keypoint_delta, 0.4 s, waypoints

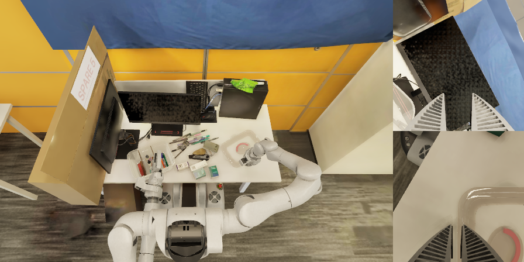R 338 1435 571, -7 99 12, -51 -14 85, 14. L -203 1176 517, 1 0 100, 46 -89 -1, 41. Camera 1473, 1 87 49, 100 -1 0

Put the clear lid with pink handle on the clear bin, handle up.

R499523503498499503502501496 L500500500502496500498504500
